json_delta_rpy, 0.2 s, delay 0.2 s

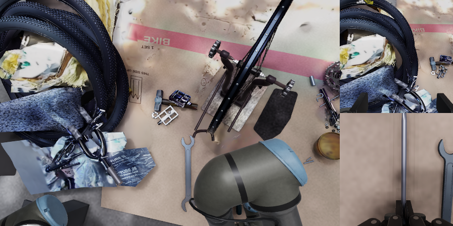R 309 -341 40, 0 0 -100, 25 -97 0, 6. L 375 434 752, 49 -1 -87, 0 -100 1, 87. Camera 381 -141 1217, 17 17 -97, 26 -96 -12

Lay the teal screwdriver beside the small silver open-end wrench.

{"right": {"position": {"x": 0.0, "y": 0.0, "z": -5.1}, "grip": 0.00}}
